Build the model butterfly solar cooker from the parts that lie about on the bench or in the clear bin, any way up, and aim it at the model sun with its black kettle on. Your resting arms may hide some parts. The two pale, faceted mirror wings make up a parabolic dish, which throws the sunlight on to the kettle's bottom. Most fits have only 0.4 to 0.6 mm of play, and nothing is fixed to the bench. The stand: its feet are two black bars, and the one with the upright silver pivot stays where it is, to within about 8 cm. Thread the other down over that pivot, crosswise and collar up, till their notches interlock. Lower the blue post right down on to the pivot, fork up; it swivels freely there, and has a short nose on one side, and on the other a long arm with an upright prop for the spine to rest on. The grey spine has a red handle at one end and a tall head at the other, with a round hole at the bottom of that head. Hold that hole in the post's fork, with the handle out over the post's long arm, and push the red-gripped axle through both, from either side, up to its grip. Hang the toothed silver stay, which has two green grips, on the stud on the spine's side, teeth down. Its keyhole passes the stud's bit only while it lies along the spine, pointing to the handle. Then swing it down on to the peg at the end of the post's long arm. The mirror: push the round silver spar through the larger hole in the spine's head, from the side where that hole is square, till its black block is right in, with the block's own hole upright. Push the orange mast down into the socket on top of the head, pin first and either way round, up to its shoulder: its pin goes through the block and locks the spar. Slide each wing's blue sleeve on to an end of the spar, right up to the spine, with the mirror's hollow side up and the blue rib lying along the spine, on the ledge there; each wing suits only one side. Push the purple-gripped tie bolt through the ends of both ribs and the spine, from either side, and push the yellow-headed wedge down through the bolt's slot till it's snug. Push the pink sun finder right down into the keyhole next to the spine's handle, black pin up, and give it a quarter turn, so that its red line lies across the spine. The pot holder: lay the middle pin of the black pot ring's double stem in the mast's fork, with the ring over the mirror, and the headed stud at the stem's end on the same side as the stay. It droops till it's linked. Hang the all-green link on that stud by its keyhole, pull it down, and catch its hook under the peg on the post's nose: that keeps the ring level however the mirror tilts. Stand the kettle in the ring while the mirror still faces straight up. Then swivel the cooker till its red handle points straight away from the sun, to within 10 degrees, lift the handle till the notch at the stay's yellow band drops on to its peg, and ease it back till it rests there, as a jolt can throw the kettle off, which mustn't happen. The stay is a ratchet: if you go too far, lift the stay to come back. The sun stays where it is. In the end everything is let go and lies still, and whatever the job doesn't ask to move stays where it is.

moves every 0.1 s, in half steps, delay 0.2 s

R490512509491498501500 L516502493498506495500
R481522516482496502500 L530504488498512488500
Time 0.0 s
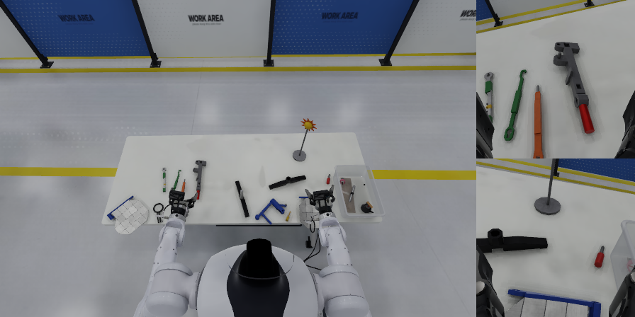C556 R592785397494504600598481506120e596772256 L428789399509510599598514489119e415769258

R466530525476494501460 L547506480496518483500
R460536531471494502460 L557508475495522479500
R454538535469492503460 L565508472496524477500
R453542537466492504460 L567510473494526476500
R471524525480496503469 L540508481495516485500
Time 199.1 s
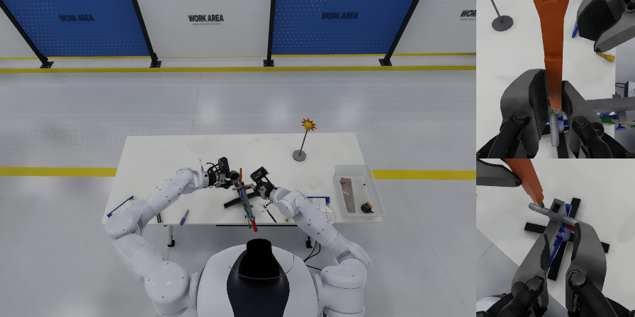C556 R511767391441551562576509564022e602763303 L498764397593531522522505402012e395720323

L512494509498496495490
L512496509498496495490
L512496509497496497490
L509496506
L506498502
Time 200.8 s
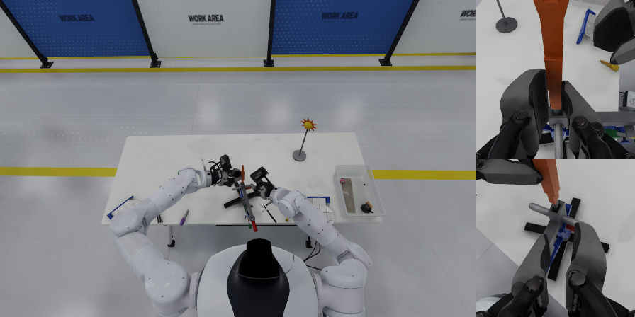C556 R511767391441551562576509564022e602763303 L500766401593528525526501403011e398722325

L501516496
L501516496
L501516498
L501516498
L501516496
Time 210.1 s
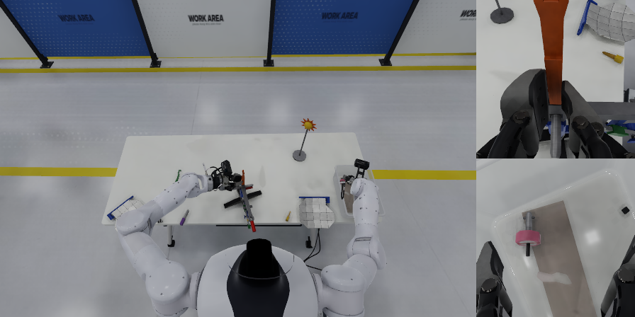C556 R650815420521573565593505463103e612752307 L501776401593528524525500403011e401727326

R499512502
R499512502
R499512502
R500512500
R499512502
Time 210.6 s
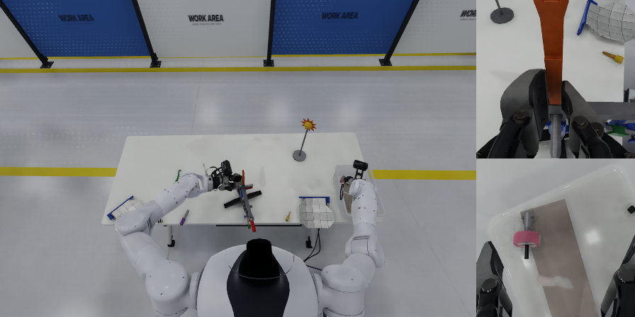C556 R649818421521573565593505464103e611753308 L501776401593528524525500403011e401727326

R499514502
R499512502
R500512500
R499512502
R497512501
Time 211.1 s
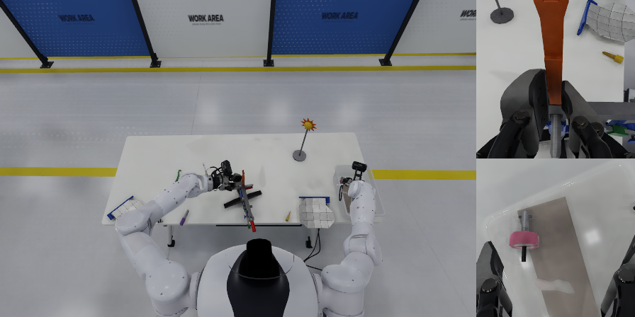C556 R649822421521573565593505464103e610752310 L501776401593528524525500403011e401727326

R499512502
R499512502
R500510500
R500512500
R500514500
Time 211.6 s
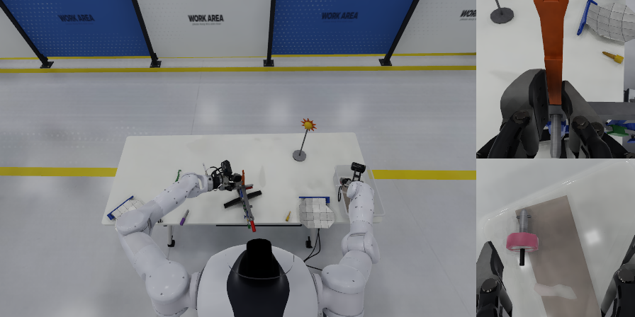C556 R649825421521573565593505464103e608752312 L501776401593528524525500403011e401727326

R500512500
R501512498
R502512501
R500512500
R500508500
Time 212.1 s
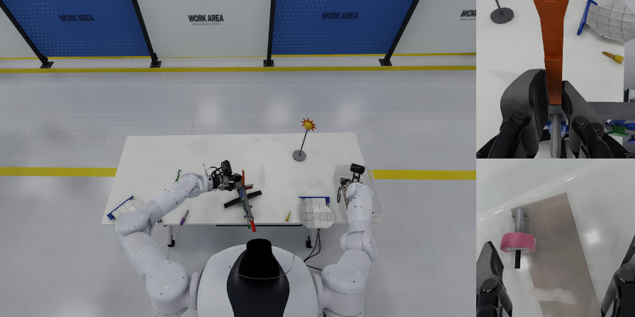C556 R649828421521573565593505464103e607752313 L501776401593528524525500403011e401727326

R500508500
R500506500
hold
hold
hold
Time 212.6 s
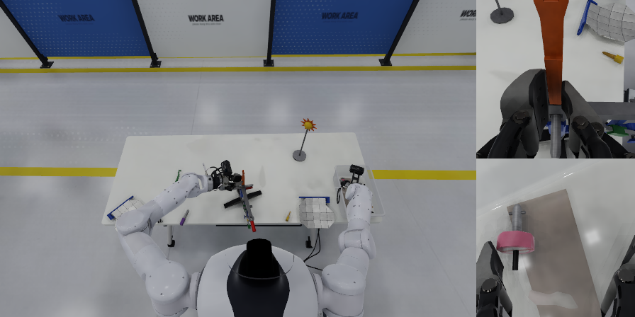C556 R649830421521573565593505463103e606751315 L501776401593528524525500403011e401727326

R498496499501500498488
R497494497501500498488
R498498493500498500478
R501498492499500502485
R500498494499500502478
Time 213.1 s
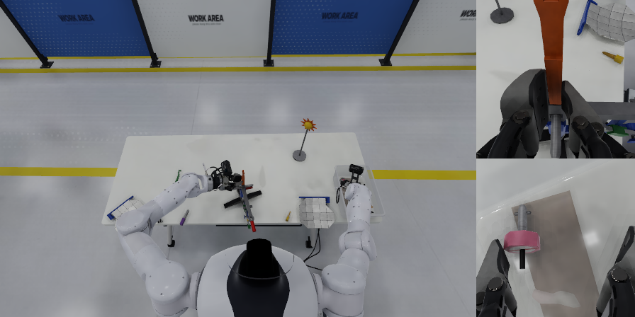C556 R648829421522573565593504464090e606752314 L501776401593528524525500403011e401727326

R498496495500500500485
R500498494500502500478
R500500494500502500485
R500500494500500500491
R501500496
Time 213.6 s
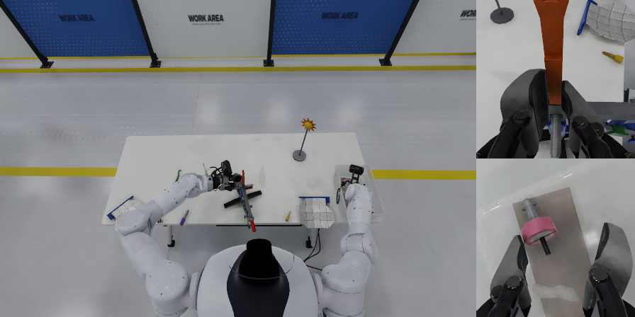C556 R648828420522573565593504464058e607753311 L501776401593528524525500403011e401727326

R501502496
hold
hold
R497500501500496500500
R496500505498492499500
R494500510499490497500
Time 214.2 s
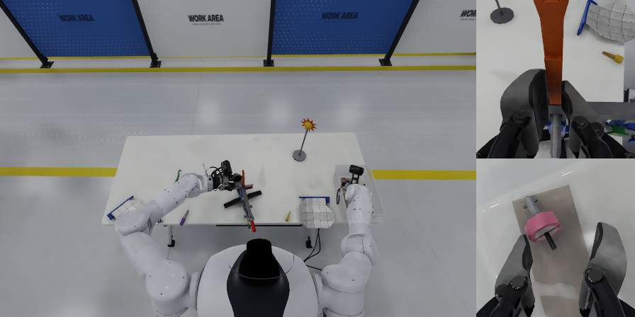C556 R648828420521573565594504465053e608753311 L501776401593528524525500403011e401727326

R492498514500488496500
R493500517500486496500
R497502518500486496500
R500500515500490496500
R501500509499494497500
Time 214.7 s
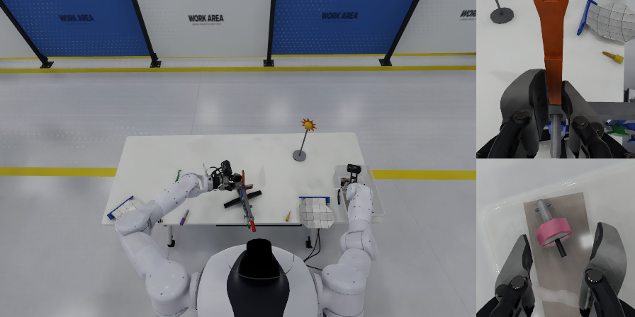C556 R646828423516573567597502475053e607751314 L501776401593528524525500403011e401727326

R502500505
hold
R499498502501498498460
R497498501501498498460
R499500502500500500460
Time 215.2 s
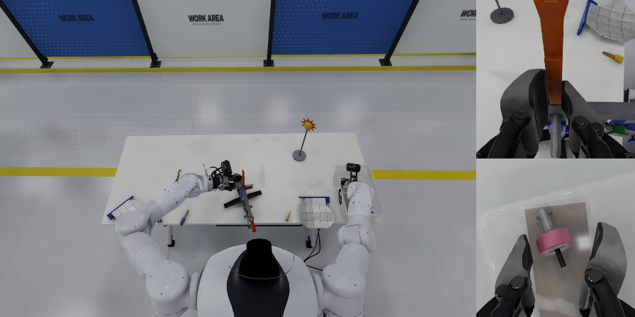C556 R647828424514573567598500479047e605747319 L501776401593528524525500403011e401727326

R501502498500500500472
R501502498500500500472
R498502499500500500472
hold
hold
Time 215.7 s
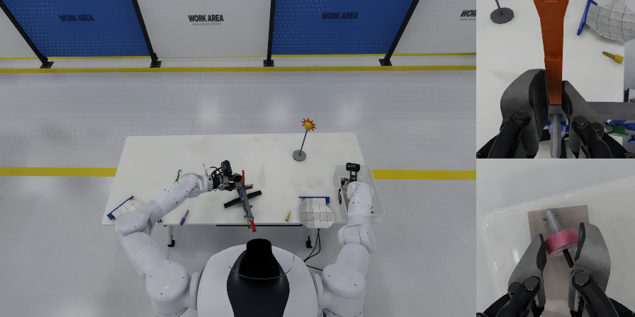C556 R646828425514572568598500479028e605748319 L501776401593528524525500403011e401727326

R501492498
R501482496
R501470496
R501462498
R500450496
R500442494
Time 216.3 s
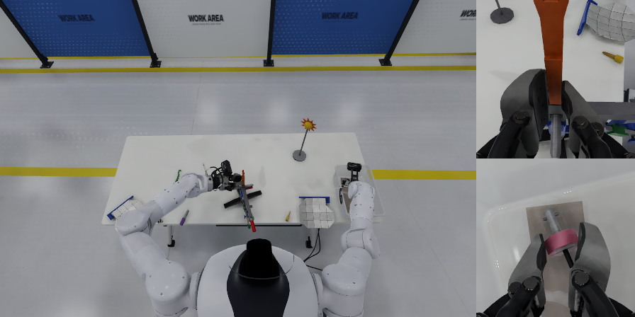C556 R647825423515573567598500479028e608750314 L501776401593528524525500403011e401727326

R500446496
R499456497
R498476499
R499488502
hold
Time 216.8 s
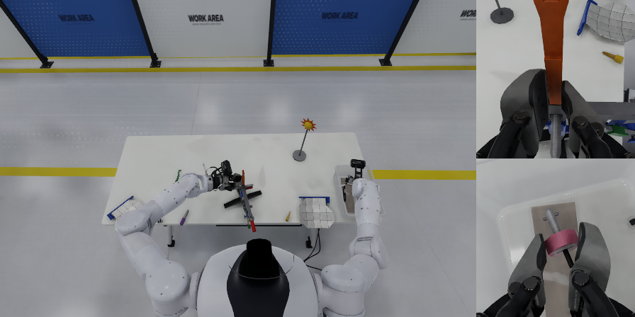C556 R647814421515573567598500479028e614751306 L501776401593528524525500403011e401727326

hold
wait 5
R484484491498492495490
R468470483497484490490
R448452475497476486490
R433444467494472483490
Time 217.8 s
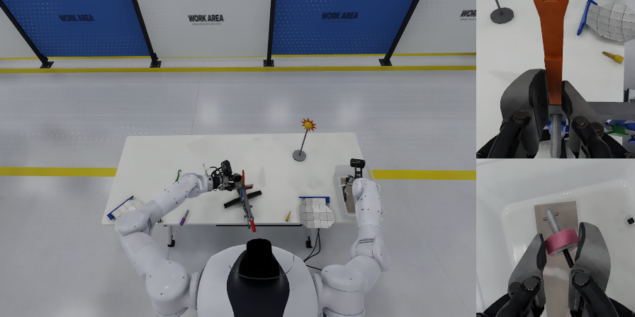C556 R646811420514573567598498482028e616751304 L501776401593528524525500403011e401727326

R422436463493468480490
R415434460494466478490
R412436456494466478490
R410436456492468477490
R410438456492468477490
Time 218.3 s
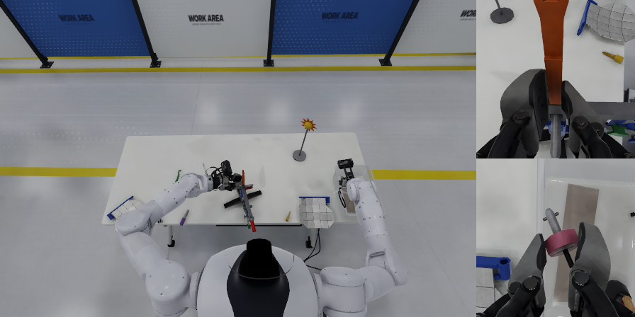C556 R629796410509575565598481507028e624748292 L501776401593528524525500403011e401727326

R407440457492468477490
R419454459493474480490
R431460468493478484490
R438462471495480485490
R461472484497486490490
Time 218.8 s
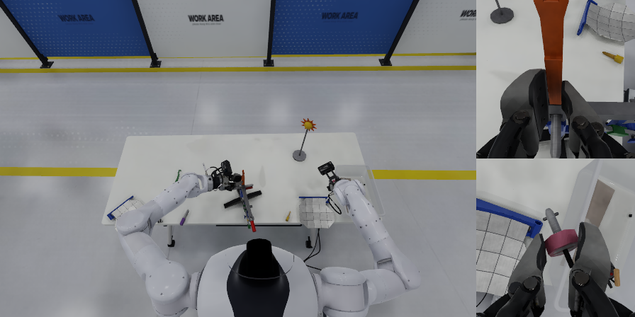C556 R609783399508579561588466533028e629742288 L501776401593528524525500403011e401727326

R458476481497488490490
R449474476494486487490
R434468472493482486490
R457478485497486492490e505478519
R455478484497486490490e507474520
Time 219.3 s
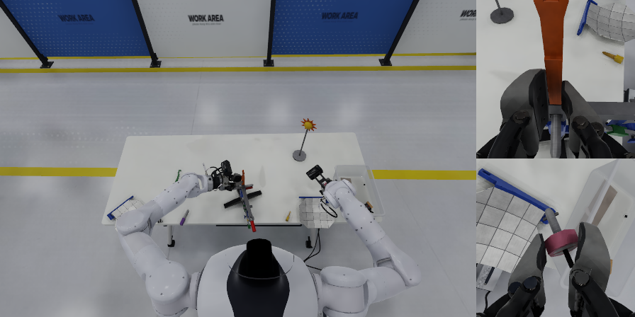C556 R597777392509582557579459546028e630741291 L501776401593528524525500403011e401727326

R450478474493486484490
R431474473494482487490
R455482484497488492490e504468527
R455484482496488490490e511434537
R447484477493486484490
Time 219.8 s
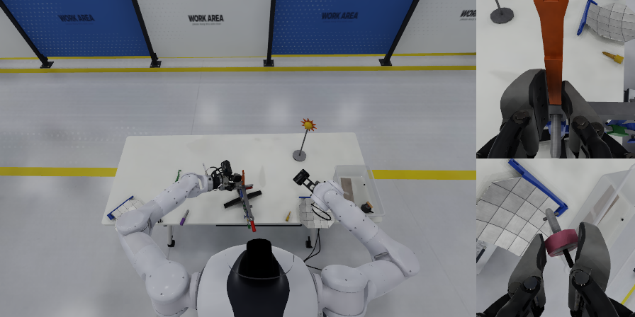C556 R584772386510584554569455557028e629736297 L501776401593528524525500403011e401727326

R436480472493482484490
R464486483496488488490
R461488484496488488490
R445492476493486486490
R432486475493482484490
